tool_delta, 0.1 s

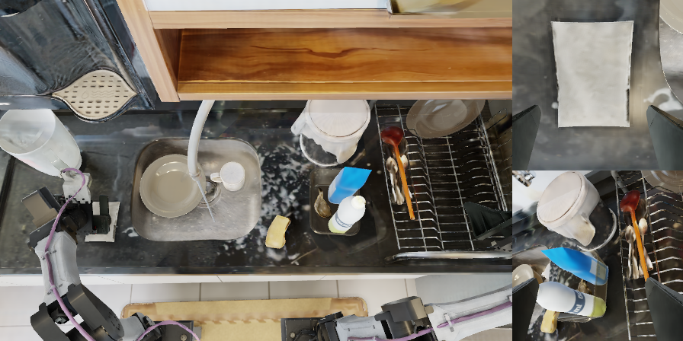R 459 748 209, -16 25 95, 85 53 1, 87. L -447 1031 262, 0 83 55, 100 1 -3, 87. Camera 1291, 0 93 36, 100 0 0

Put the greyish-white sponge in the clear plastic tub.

R500500500500500500499 L505496505499501499501
